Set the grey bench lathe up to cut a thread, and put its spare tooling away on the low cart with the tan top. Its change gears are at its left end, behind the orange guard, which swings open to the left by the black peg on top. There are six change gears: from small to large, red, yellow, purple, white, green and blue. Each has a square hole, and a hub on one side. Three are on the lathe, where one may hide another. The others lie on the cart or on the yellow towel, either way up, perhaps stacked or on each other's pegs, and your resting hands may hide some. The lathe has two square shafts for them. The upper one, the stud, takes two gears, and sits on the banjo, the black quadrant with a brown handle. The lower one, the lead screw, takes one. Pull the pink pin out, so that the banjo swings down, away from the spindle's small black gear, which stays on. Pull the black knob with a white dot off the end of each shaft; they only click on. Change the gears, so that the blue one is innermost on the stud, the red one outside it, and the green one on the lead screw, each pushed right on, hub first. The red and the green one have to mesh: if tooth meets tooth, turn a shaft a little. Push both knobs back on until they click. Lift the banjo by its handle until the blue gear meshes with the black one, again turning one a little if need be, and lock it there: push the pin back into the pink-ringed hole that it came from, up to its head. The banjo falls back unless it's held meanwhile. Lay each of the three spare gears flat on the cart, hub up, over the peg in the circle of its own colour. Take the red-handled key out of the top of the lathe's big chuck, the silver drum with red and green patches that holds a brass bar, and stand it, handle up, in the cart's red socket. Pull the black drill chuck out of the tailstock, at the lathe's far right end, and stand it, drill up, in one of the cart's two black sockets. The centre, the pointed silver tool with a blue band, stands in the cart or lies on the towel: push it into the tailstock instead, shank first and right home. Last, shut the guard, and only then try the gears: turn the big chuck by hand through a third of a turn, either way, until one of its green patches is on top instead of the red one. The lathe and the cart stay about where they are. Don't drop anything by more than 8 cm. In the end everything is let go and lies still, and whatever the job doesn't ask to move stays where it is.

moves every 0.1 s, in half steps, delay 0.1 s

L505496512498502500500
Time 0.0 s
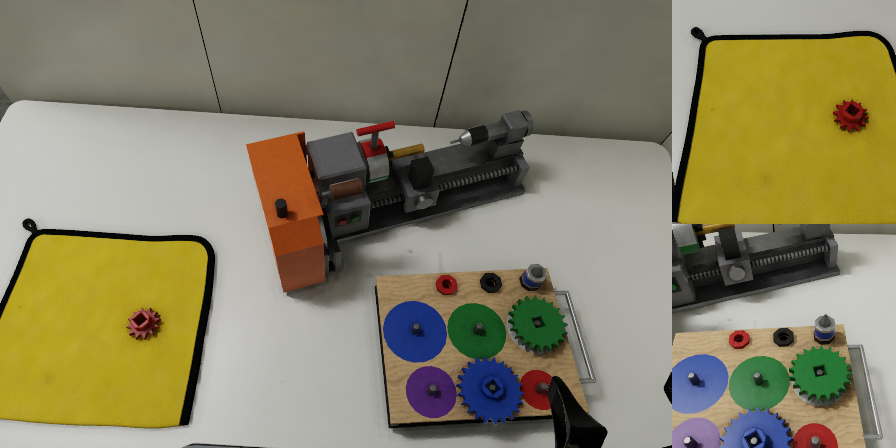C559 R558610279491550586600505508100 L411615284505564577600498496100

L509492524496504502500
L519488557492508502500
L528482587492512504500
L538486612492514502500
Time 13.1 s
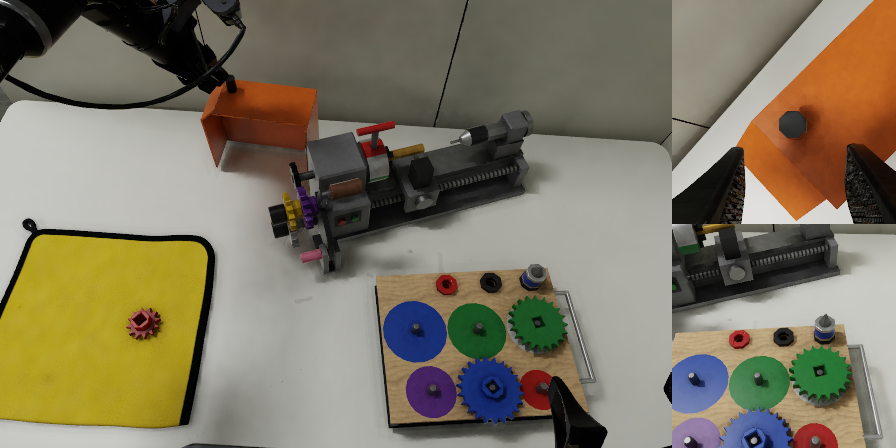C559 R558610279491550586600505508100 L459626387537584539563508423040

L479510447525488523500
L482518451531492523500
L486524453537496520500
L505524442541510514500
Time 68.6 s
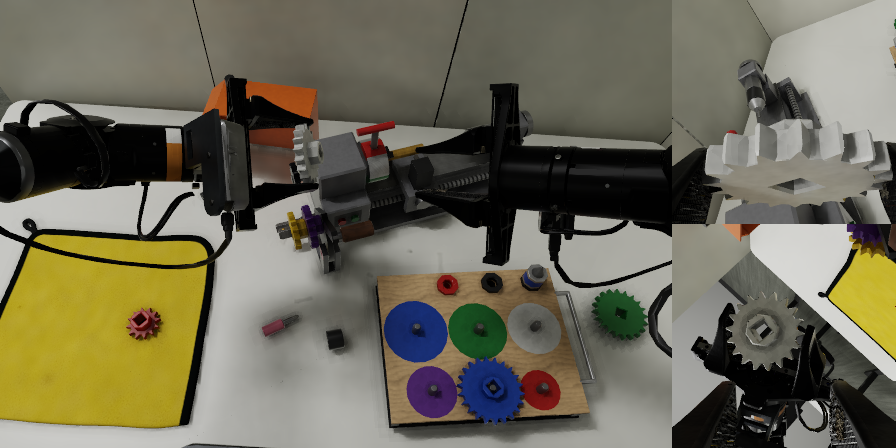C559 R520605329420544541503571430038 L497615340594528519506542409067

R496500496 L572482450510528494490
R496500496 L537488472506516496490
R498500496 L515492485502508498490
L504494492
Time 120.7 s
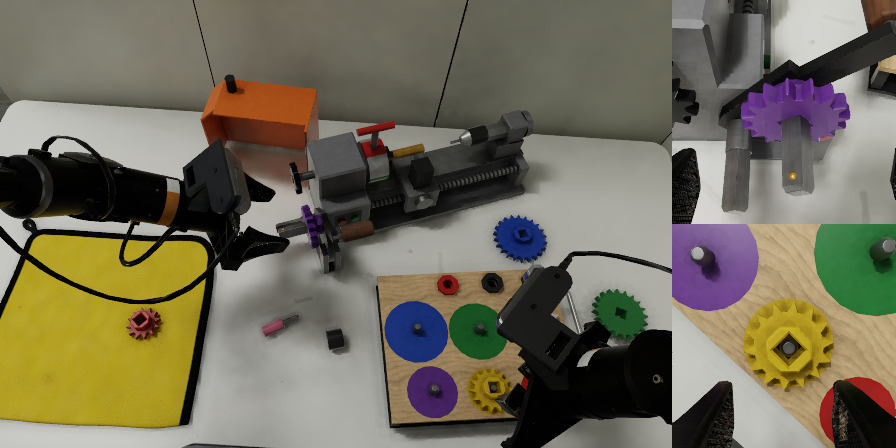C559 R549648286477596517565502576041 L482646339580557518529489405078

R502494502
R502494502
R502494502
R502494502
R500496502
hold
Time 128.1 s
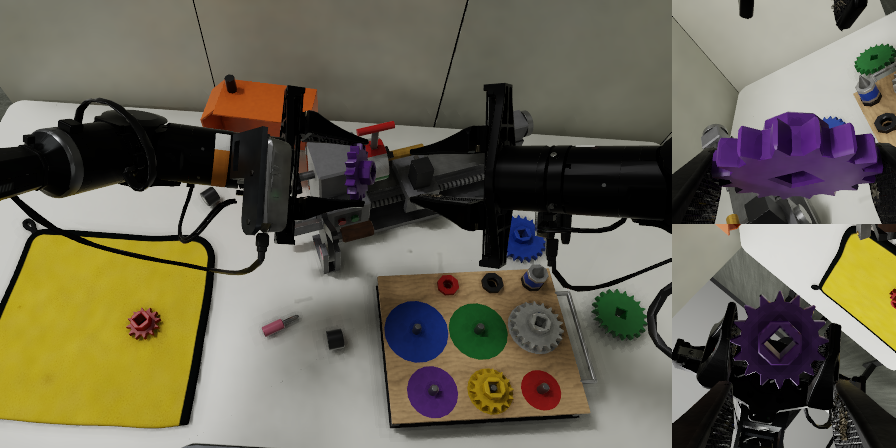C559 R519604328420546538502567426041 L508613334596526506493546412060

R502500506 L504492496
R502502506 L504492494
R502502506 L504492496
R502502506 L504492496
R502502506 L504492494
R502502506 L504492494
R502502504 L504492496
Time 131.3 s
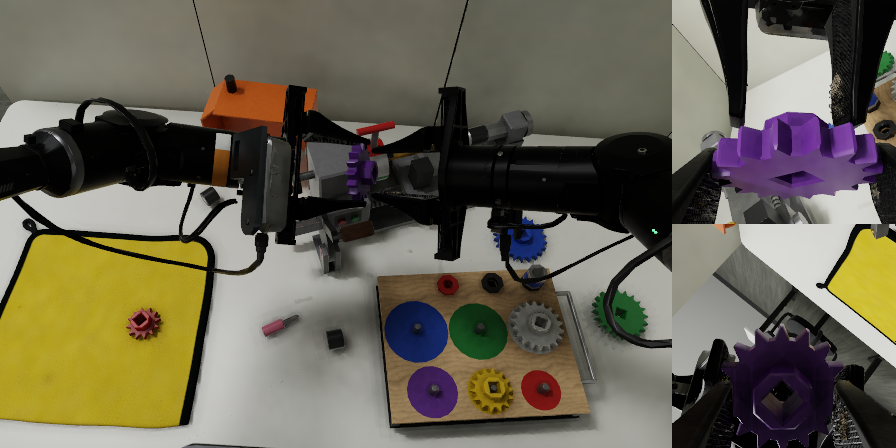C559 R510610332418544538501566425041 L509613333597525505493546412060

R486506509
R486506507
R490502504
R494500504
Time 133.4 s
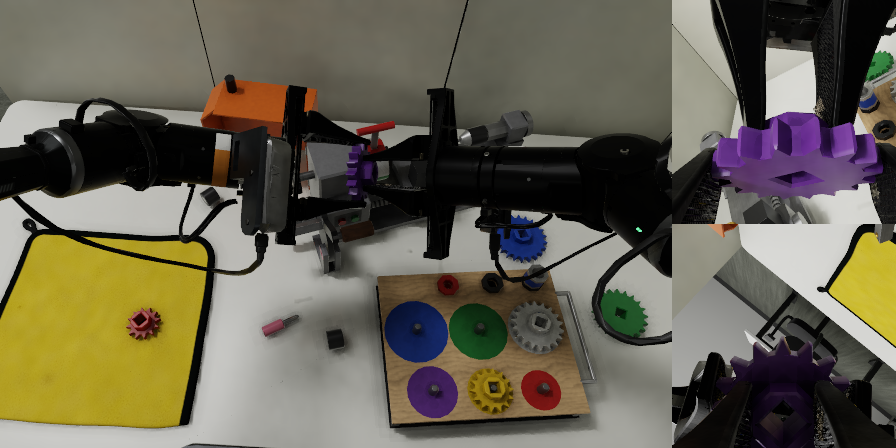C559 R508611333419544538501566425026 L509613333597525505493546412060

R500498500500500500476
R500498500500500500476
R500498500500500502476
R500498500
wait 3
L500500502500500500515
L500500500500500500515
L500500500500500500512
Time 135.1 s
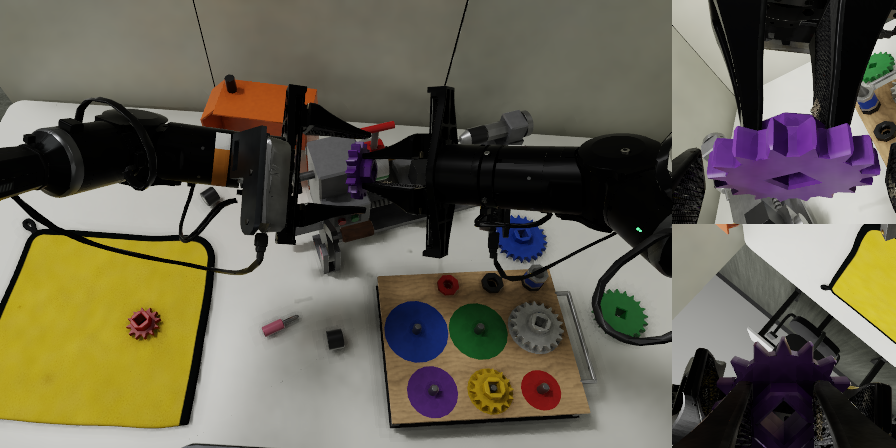C559 R507611334418543539500567426025 L509612333597524505493547412073

R521494487498500496490 L424490496
R521504475503492488490 L428494496
R516516463509484480490 L444496493
R505540446520470467490 L468502494
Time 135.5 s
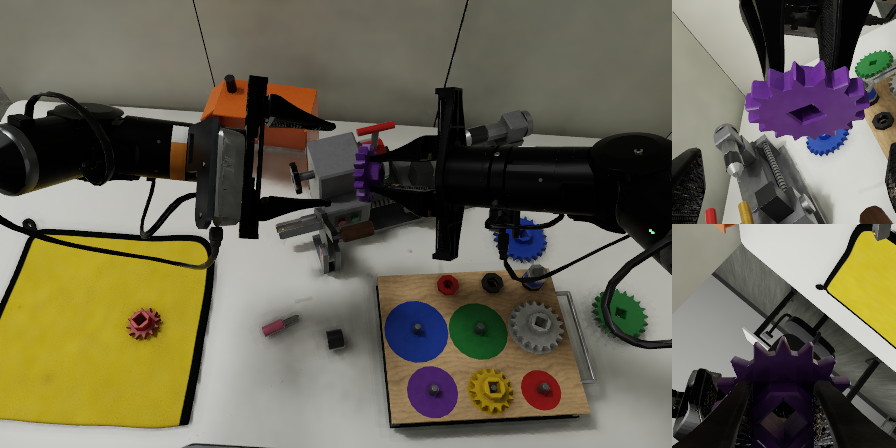C559 R509610332419545537503568426025 L499609333597523506494547412073

R499558432528460457490 L484506493
R498568424534450450490 L492508496
R500568424536446448490 L492510496
R509566429540446450490 L492510498
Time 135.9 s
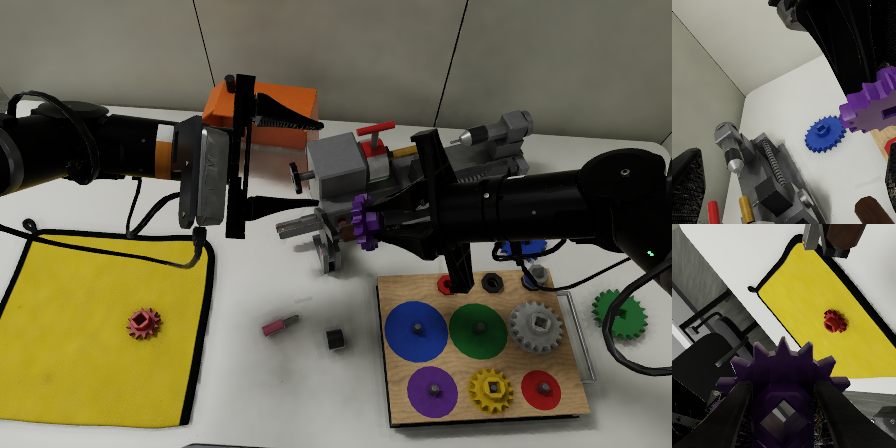C559 R509619321422557526534573441025 L496608332597523505494547412073

R513566433540444450490 L494508498
R519562437540442452490 L494508498
R523560441540440454490 L494508498
R529556444542438456490 L494508498
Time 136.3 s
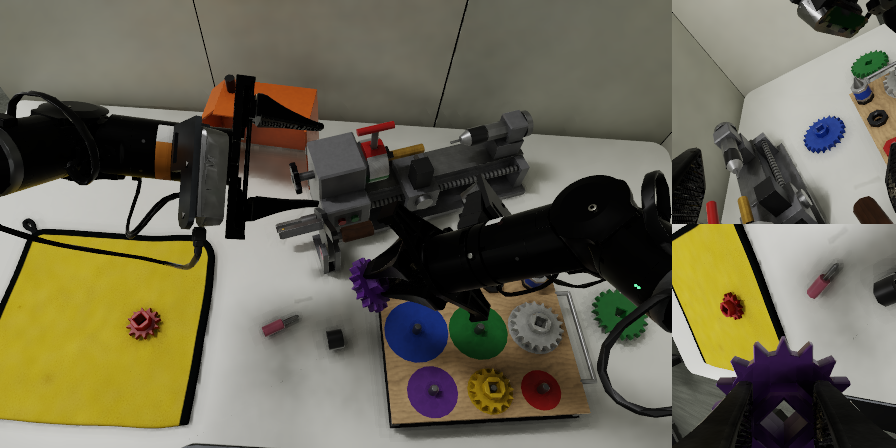C559 R510629309432572514567569473025 L496608332597523505494547412073

R532554448542436456490 L494508498
R534550452542432458490 L494508498
R536546458540432460490 L494508498
R538544462540430462490 L496506498
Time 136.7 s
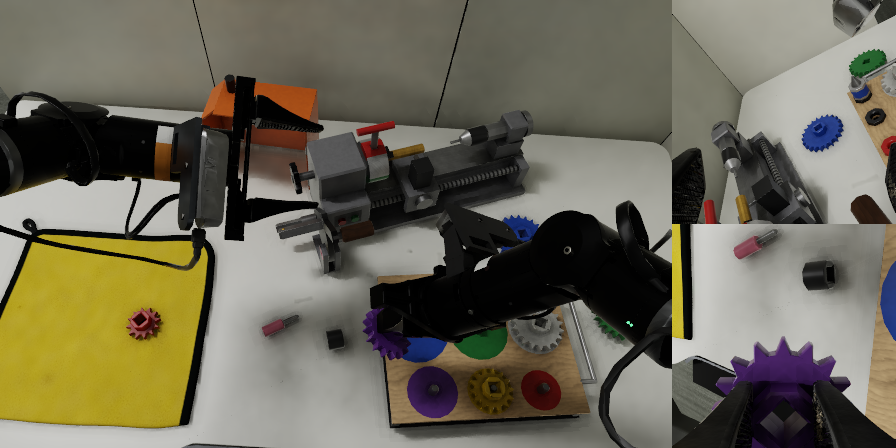C559 R515637299445583507583554514025 L496609332597523505493547412073

R540540466540430462490
R543538472540428464490
R543534476540426464490
R541530482538426466490
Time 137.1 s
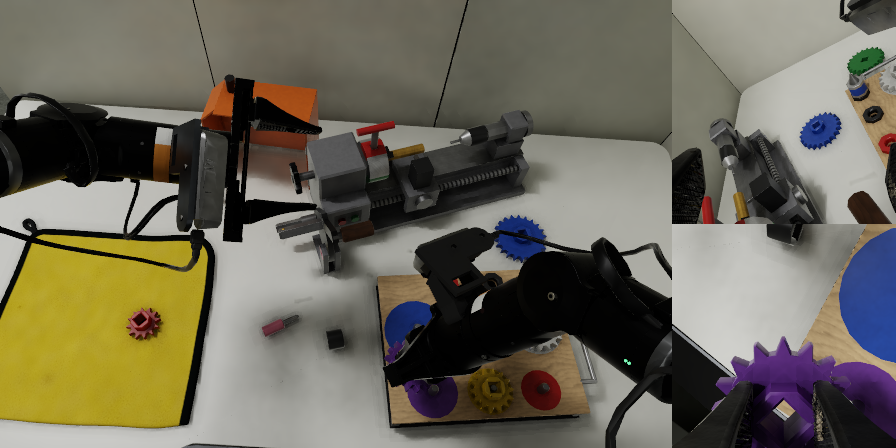C559 R520644292460591504577531556025 L496609332597524505493546412073

R539528486536428468490
R534532492531438474490
R528536497527448479490
R516532503519468487490
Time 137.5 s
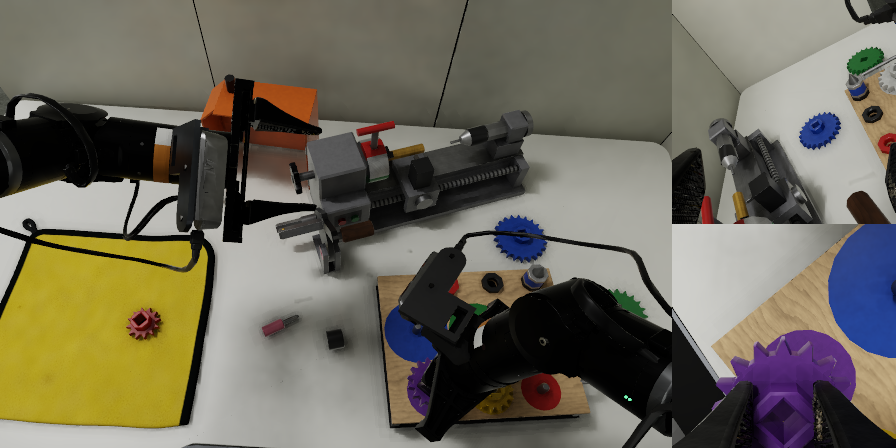C559 R526649288472596506552510585025 L496609332597524505493546412073

R508526508514484493490
R502516510510494498490
R502510508506496498490
R502508506
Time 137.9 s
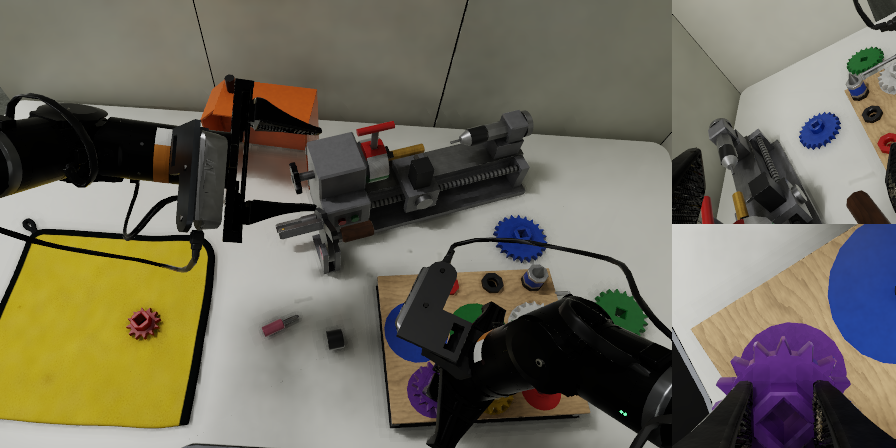C559 R527652288474596509544504590025 L496609332597524505493546412073

R502506506
R502506506
R502506506
R502506506
R502506506
R502506506
R502506506
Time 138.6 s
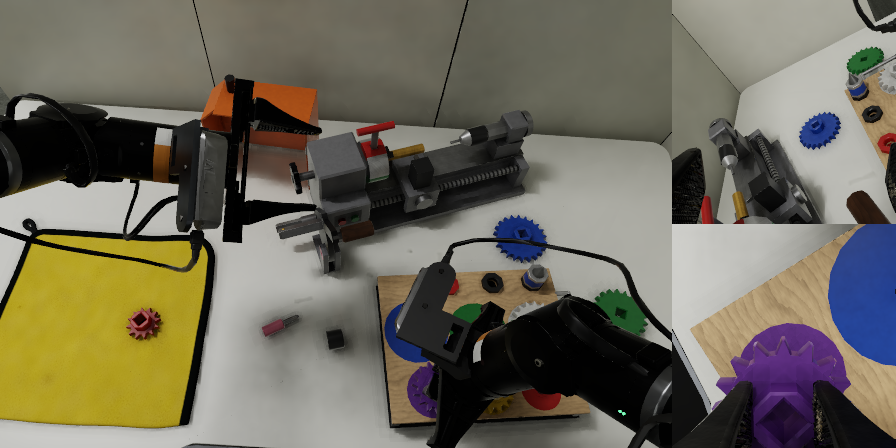C559 R527652288474596509544503590025 L496609332597524505493546412073

R502504504
hold
hold
hold
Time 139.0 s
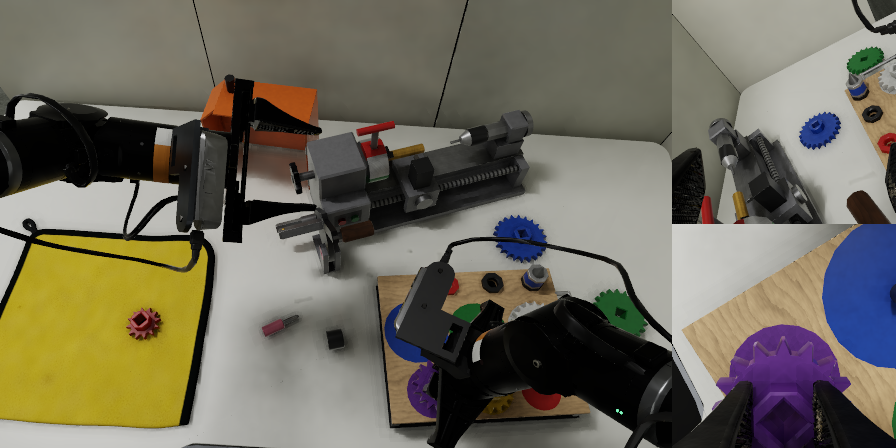C559 R527653289475596510543502590025 L496609332597524505493546412073

R502502500502500502490
hold
R502506500
R500506502
R500510502
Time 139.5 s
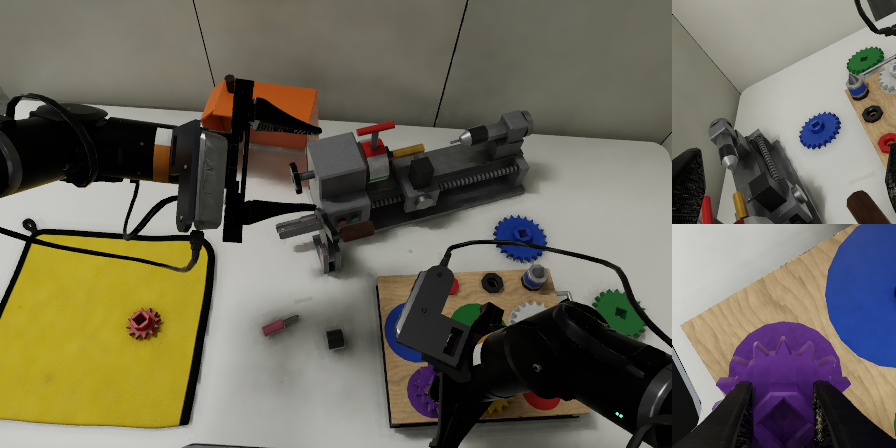C559 R528654289475596510541501591025 L496609332597524505493546412073

R498512502
R498510502
R500506502
R500504502
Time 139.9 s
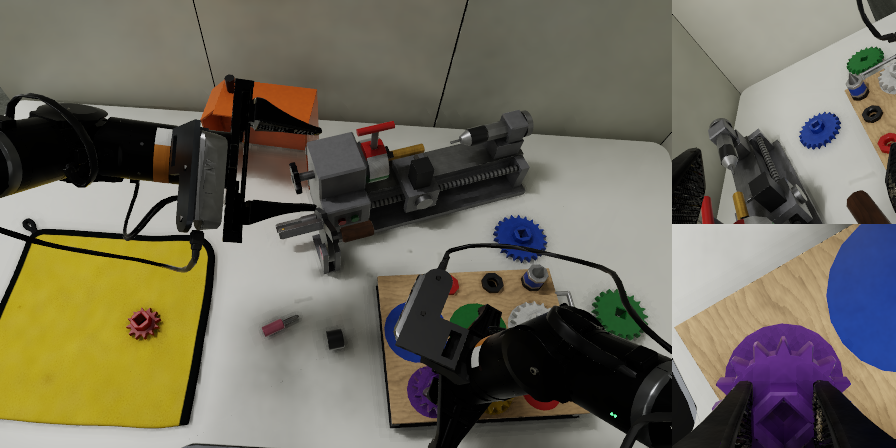C559 R528655289475596511541500591025 L496609332597524505493546412073

R500504500
R500504500
R500506500
R498510502
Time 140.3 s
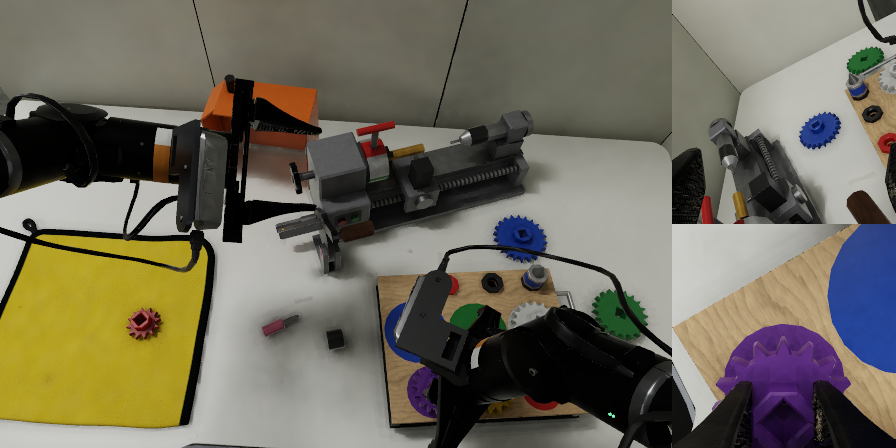C559 R528656289475596511541500591025 L496609332597524505493546412073

R498514502
R498512502
R498514502
R500516502
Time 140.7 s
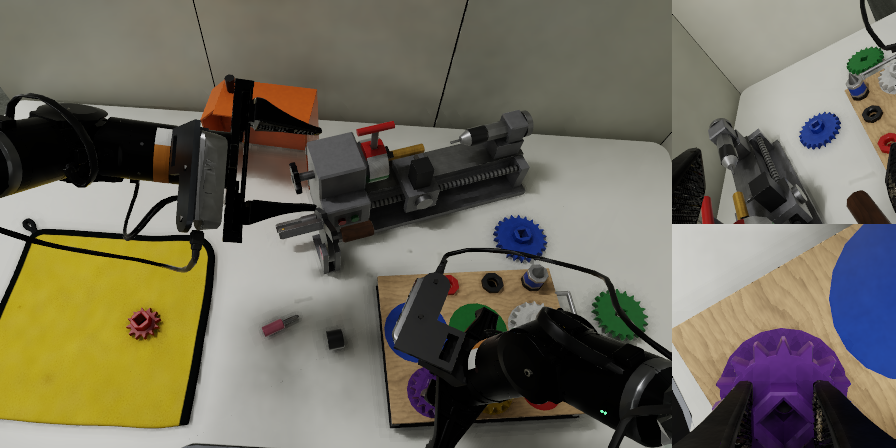C559 R527658289475596511541500591025 L496609332597524505493546412073

R500512502
R500508502
R500508502
R500504500
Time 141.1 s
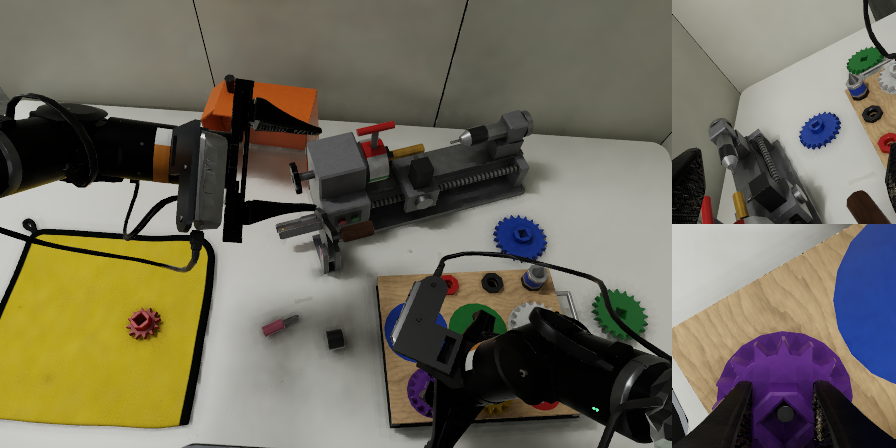C559 R527660289475596511541501591025 L496609332597524505493546412073

R500502500
hold
hold
R500500500500502502490 L495492520502488500500
R500500500500500500490 L492482538504478498500
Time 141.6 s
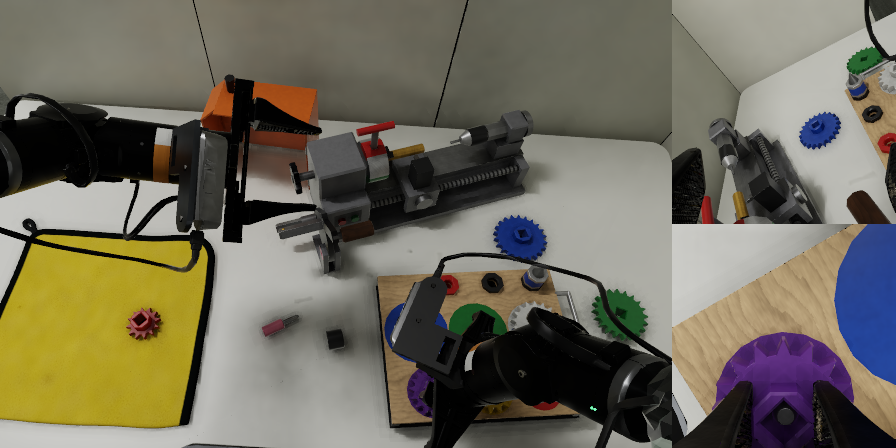C559 R527661289475596511541501591025 L496609332597524505493547412073

R500500500500500500518 L470466580506450496500
R500500500500500500518 L450452615508426494500
R504488498500500500514 L416450628504408496500
R506476496 L392456627498402496500
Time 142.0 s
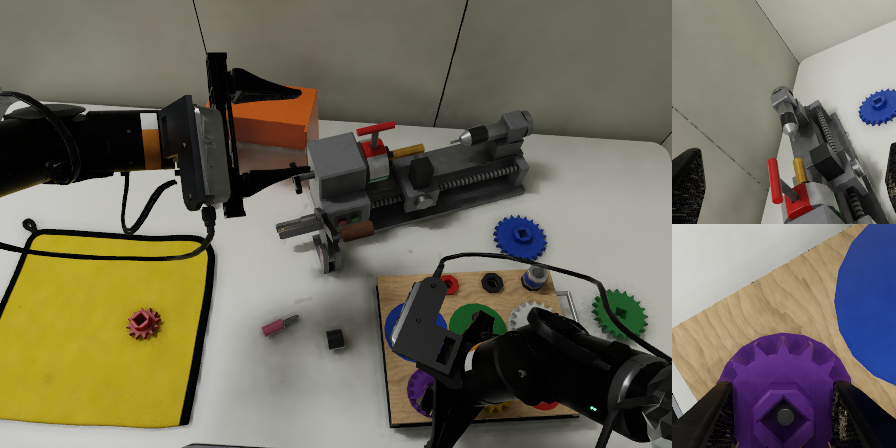C559 R527661289475596511541501591041 L491604344592522532518550415073

R512448493 L371476602488404499500
R518424495 L358492581480408499500
R523424527500516500500 L350514547468414500500
R527434555500528500500 L349530523460418500500
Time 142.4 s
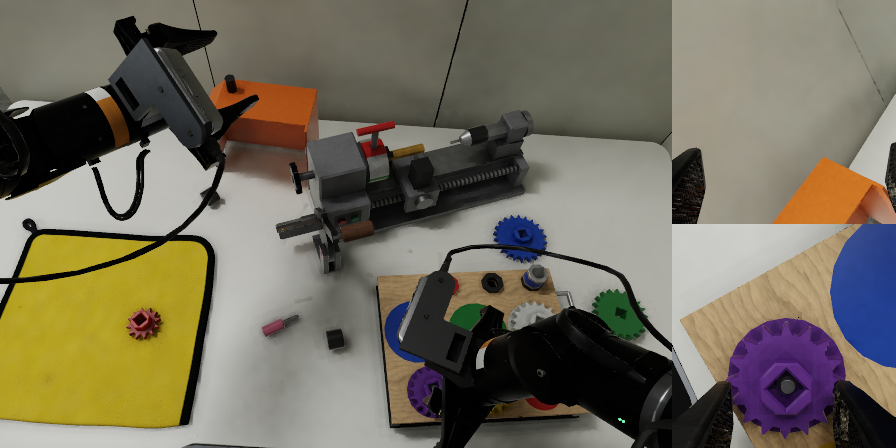C559 R529653288475596510540501592042 L470599361563525573559546434073

R533458595500542500500 L359548487450426498500
R538476618500550500500 L368562460444434495500
R550496628498554500500 L390576427437444491500
R561504631498554500500 L409584404433452489500
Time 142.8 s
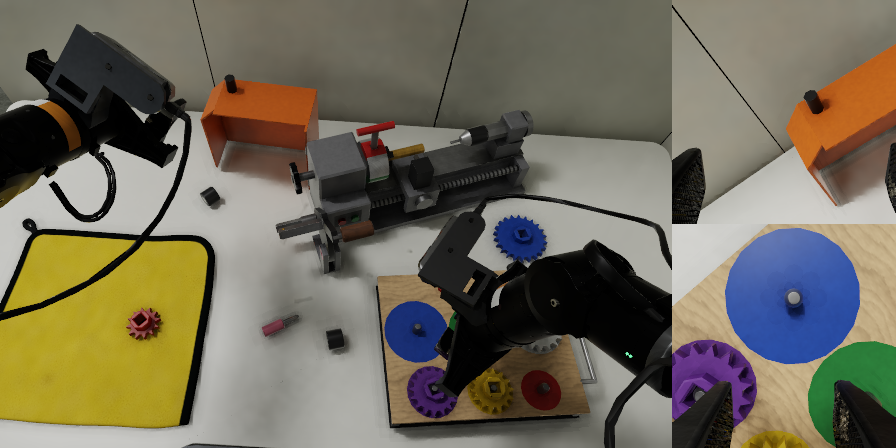C559 R534647303477596515559501581042 L447606358529546584583531454073

R575510633500554500500 L440584381429464485500
R585514632502556500500 L461580368427470482500
R600522625502556500500 L485560389441482485500
R610526621502556500500 L498542412455490486500
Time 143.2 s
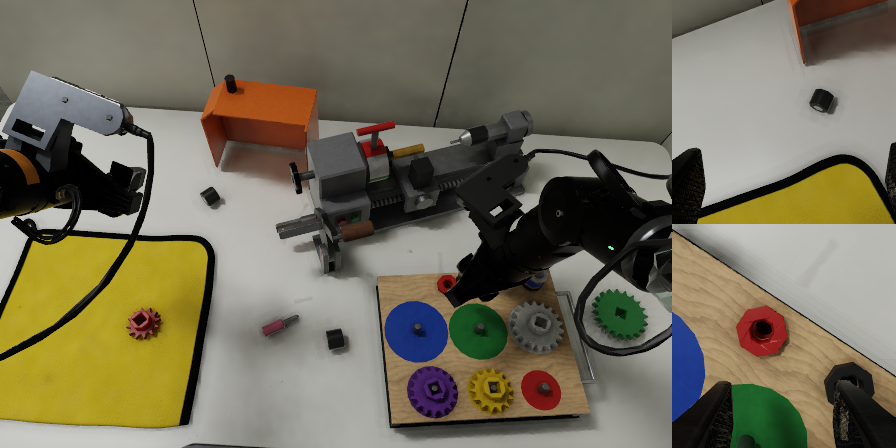C559 R546651325483597519581502559042 L436619339517573566593509466073

R619530608502554500500 L502522452476496491500
R625534598504552500500 L503510478490498496500
R604526573504540500500 L502502492
R579518550504530498500
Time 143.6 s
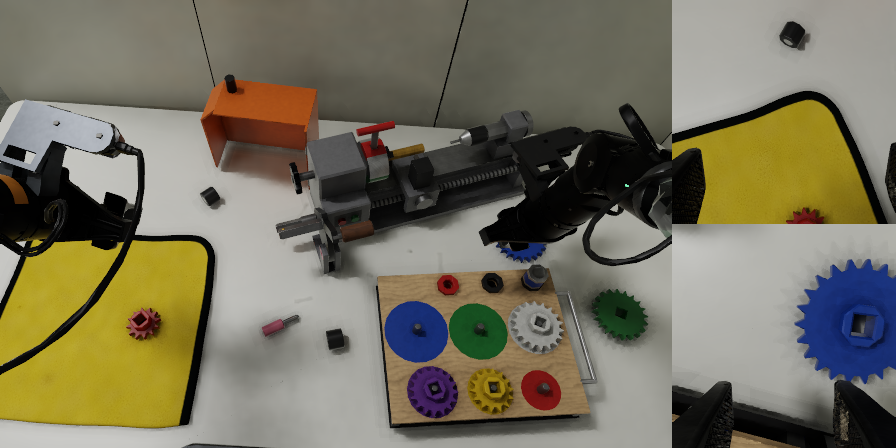C559 R564657341490597523594502533042 L436622331519581556595500468073

R543506528502516498500
R523498517502508500500
R513492511
R508492508
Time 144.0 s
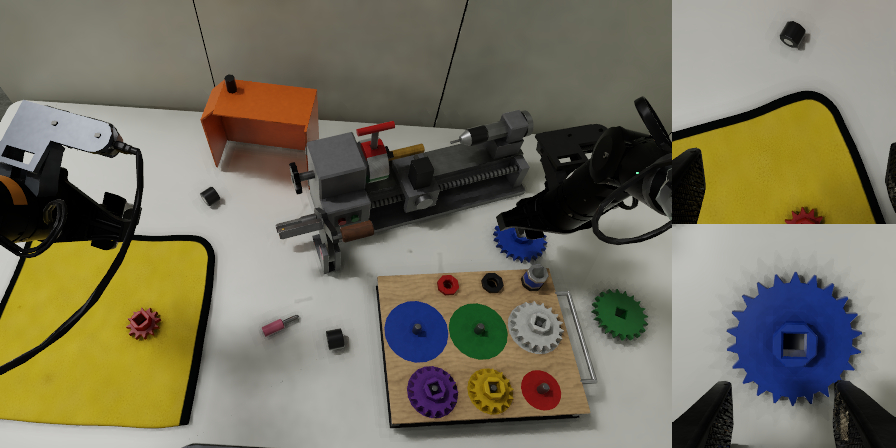C559 R571660346492597524597502524042 L436622331519581556595499469073

R506492506
R506492506
R506492506
R506492506
R506492504
R506492504
R504494504
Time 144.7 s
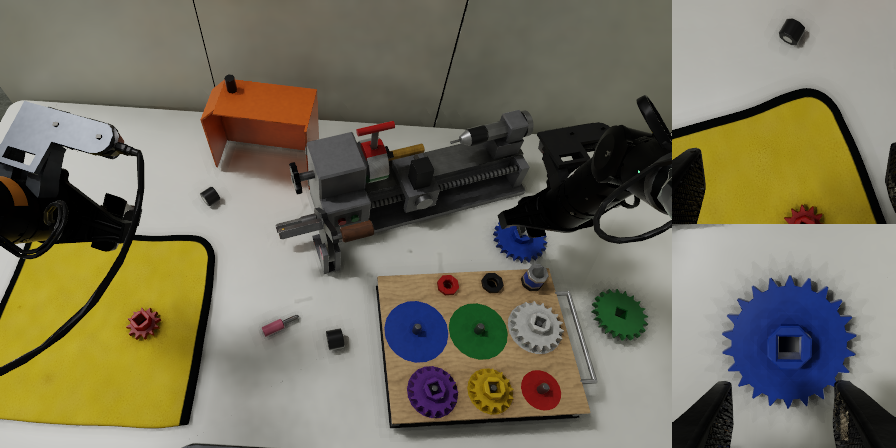C559 R571660346492597524597502524042 L436622330518581555595500469073

R504494504
R504494504
R504494502
R502494502
R502494502
R502496502
R502494502
R502494502
R502496502
R502496502
R502494502
R502494502
R502496502
R502494502
R502504504
R502512506
R502530510500502500500
R503540514
R501538516500502500500
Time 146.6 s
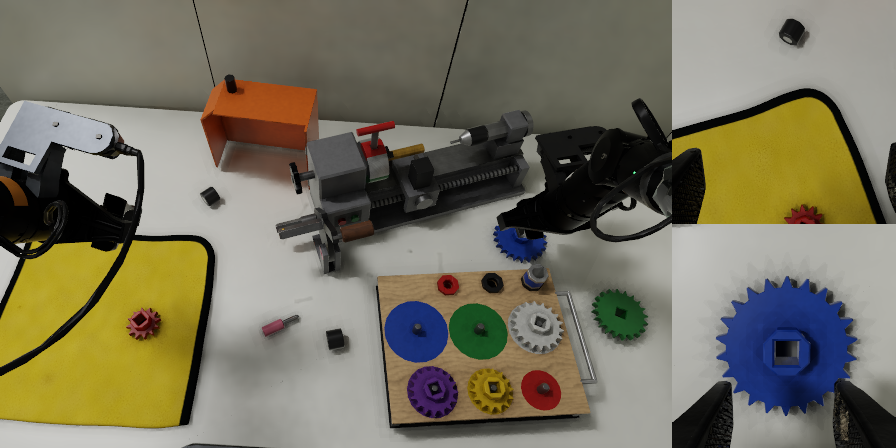C559 R572663347493597524597502523042 L436622330518581555595500469073

R501534514
R499526514
R499518514
R499512514
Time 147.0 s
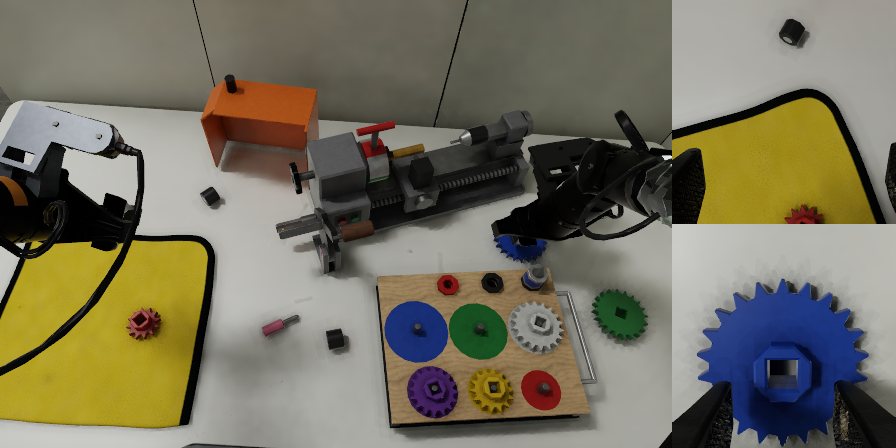C559 R572670347493597522597502523042 L436622330519581556595500469073

R499510514
R499506512
R499506512
R499506512
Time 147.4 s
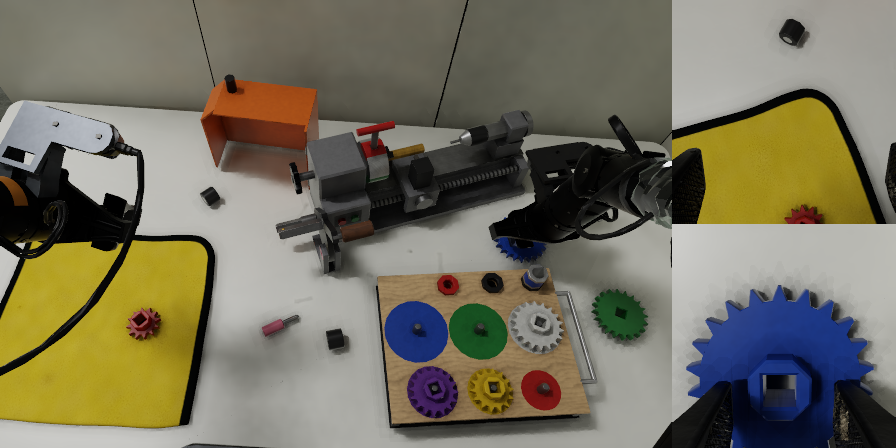C559 R572673348493597522597502522042 L436622330519581556595500469073

R499506512
R498502510
R498498510
R498498508
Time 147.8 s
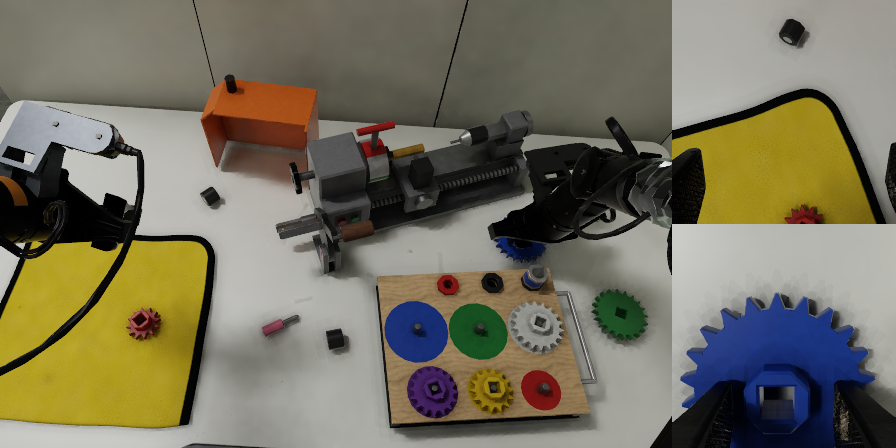C559 R572674349493597523597502522042 L436622330519581556595500469073

R498498506
R496498506
R496498504
R498498504
R498498504
R496498504
R496498506
R498498504
R498498504
R496498504
R496498504
R498498506
R498498504
R498498504
R496498504
R498498504
R498498504
R496498504
R496498504
R498498504
R498498504
R496498504
R494498506 L500502510506504502500
R492496508 L503504520510508506500
R492496508502502500460 L510506540527520513507
R494496506500502502460 L517512553539530520507
R496494504500500500473 L539512552549542522508
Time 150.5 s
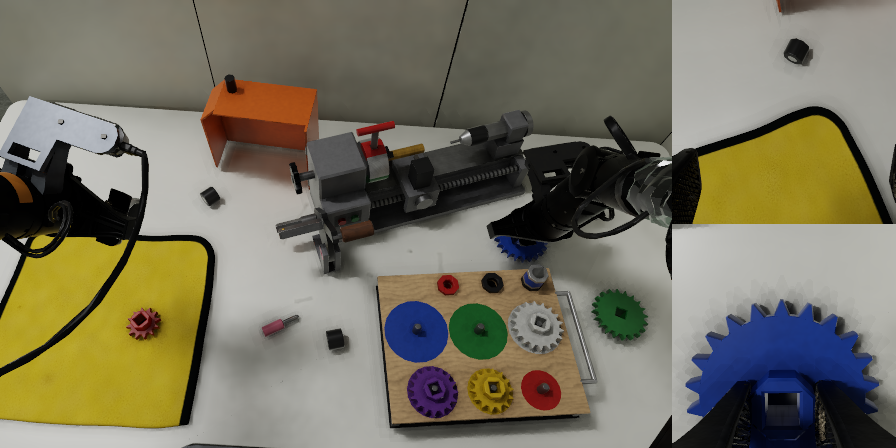C559 R572674350493597523597502523026 L437622334519577561593506464078

R498490502500500500476 L554508545553550519505
R494464502500502502476 L575504526553558515508
R490438500502504504476 L591504510551562512506
R460410502507514516490 L605502483546568504508
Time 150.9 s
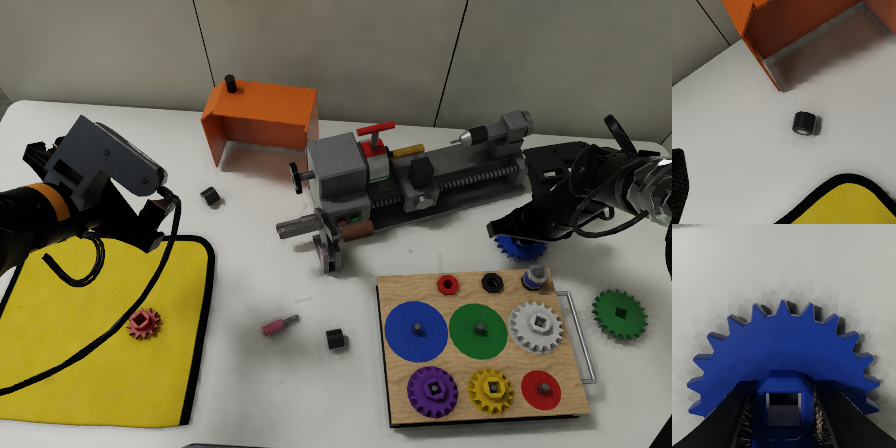C559 R572673349493597522597502522025 L444624341528562573581526447087

R432394507511526527490 L614504460542572498506
R406388505512532539490 L621504426536578490500
R394388499510536548490 L621504402531580486500
R389388489509534552490 L610500380525578481500
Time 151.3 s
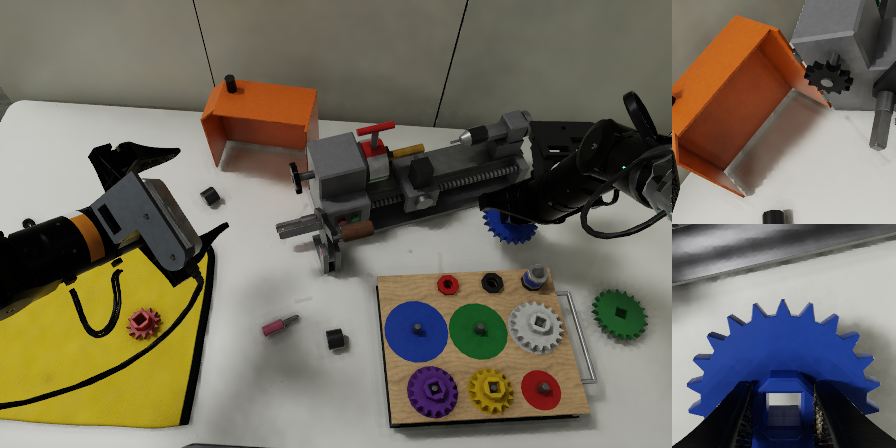C559 R564660350485595527598512512025 L461624337556544570555543428095

R389388483507532554490 L600498367521576477500
R389384477505530556490 L571496386513560479500
R389380475503526558490 L546494410507544484500
R390376469503522558490 L522496449502524490500
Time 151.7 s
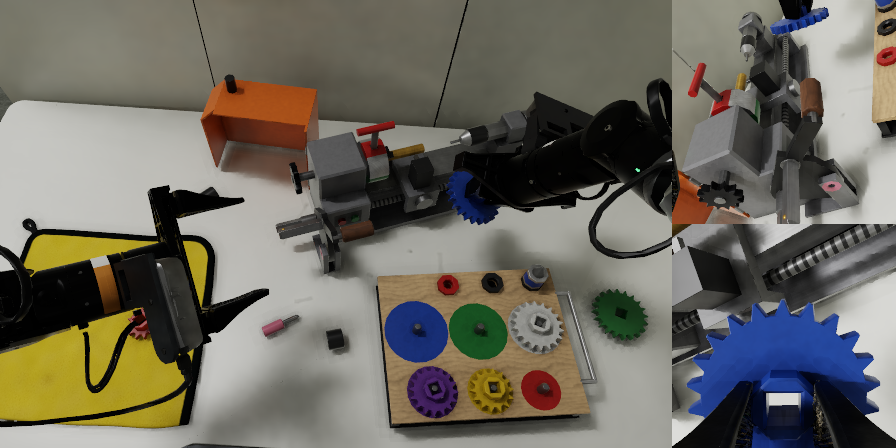C559 R545641348463585537590542493025 L479623316586528542525549416095

R392372463501520560490 L509502474500510496500
R396368455499516562490 L503506488
R397366451499514562490 L500508492
R401378443493510562490 L498506494
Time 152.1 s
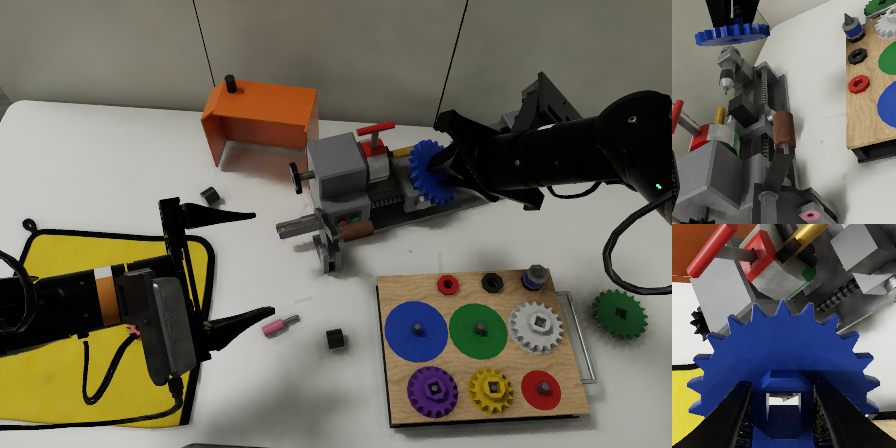C559 R528622343443570544571568484025 L481623312590525536519550416095

R405390439487506561490 L498506496
R407440434471502558490 L498506496
R405480433459498554490 L498506496
R406530429442496547490 L498506496
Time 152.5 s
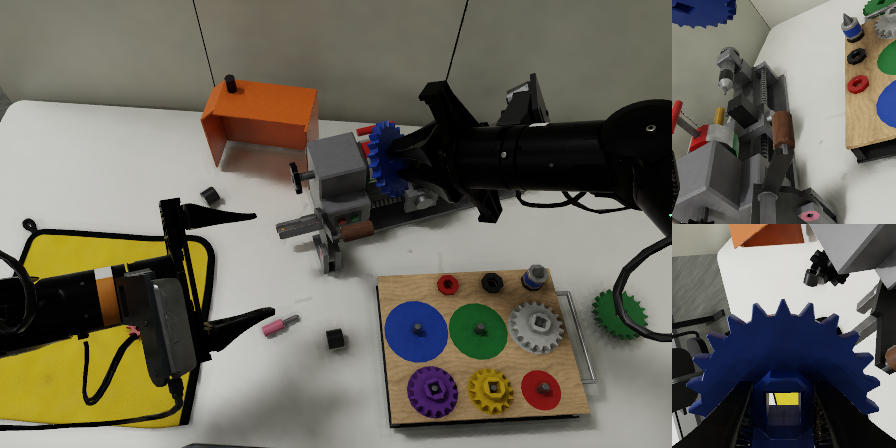C559 R514609335426553542546585473025 L482623312590525535519550416095

R406560427432496543490 L498506496
R414576426428496538490 L498504496
R422576426428498534490 L498504498
R441550441445498525490 L498504498
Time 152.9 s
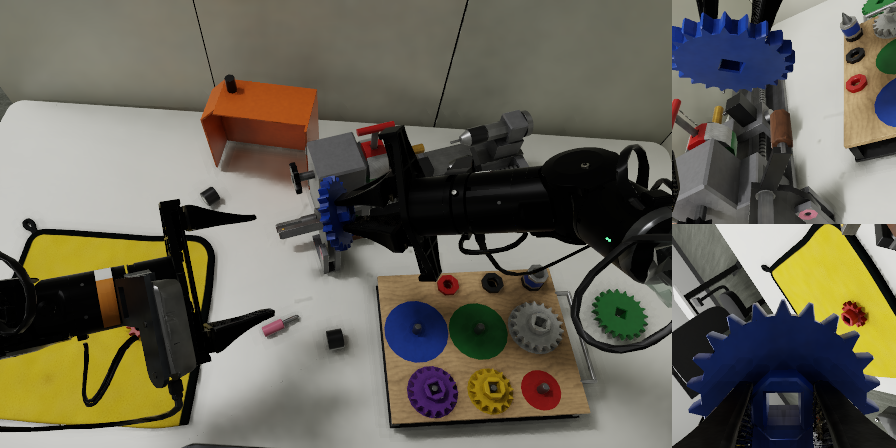C559 R501618325416548525530579447025 L481623311590526535519550415095

R458528456461500518490 L498504498
R475506473479500513490
R485496483488498509490
R489492489494498506490
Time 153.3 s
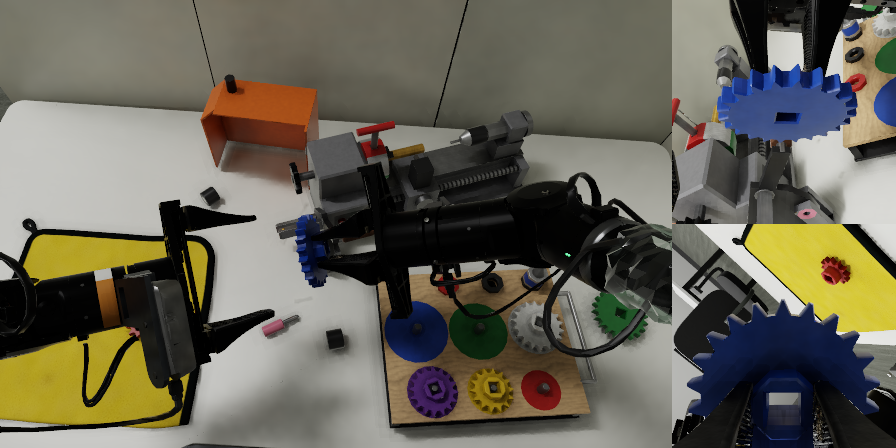C559 R494626318412546515522566428025 L481623311590526535519550415095

R492490490496496506490
R492490490496496506490
R492490490496496506490
R494488490496498506490
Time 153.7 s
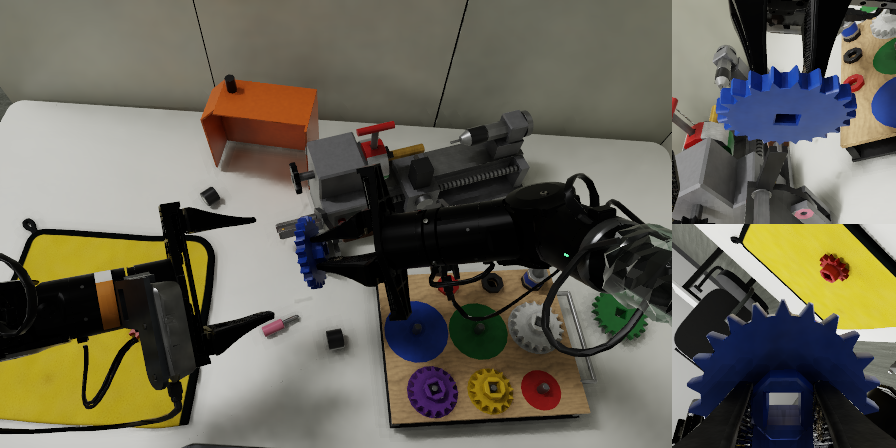C559 R494627318412545514522565427025 L481623311590526535519549415095

R494488490498498506490
R494488490498498506490
R494488492498498506490
R494488492498496504490
R494488492498496504490
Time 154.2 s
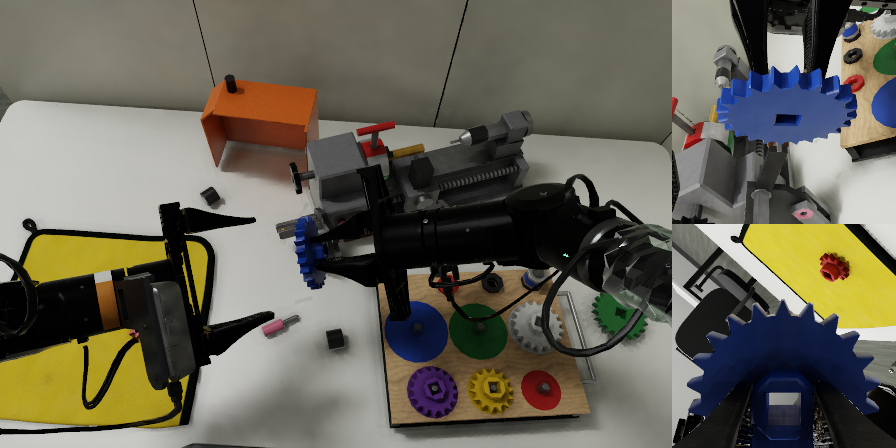C559 R494627318412545514521565427025 L481623311590526535520549415095

R494488492498498506490
R494488492498496506490
R494488492498496504490
R494488492
R494488492
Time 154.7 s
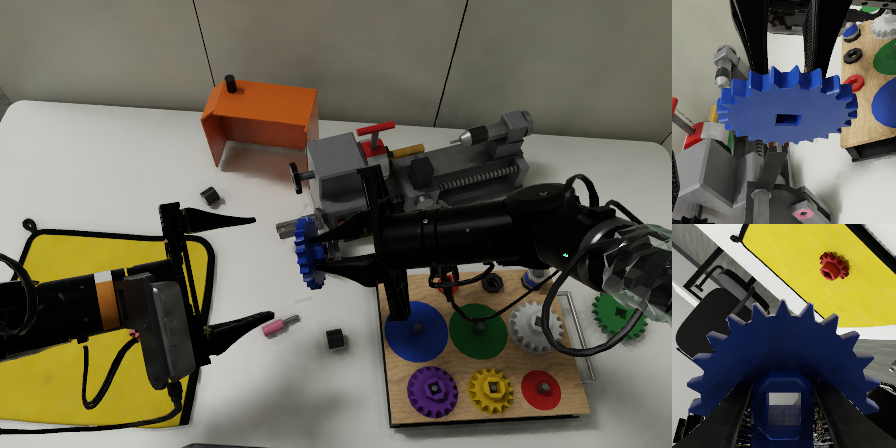C559 R494627318412545514521564426025 L481623311590526535520549415095

R494488492
R494488492
R494488494
R496490496
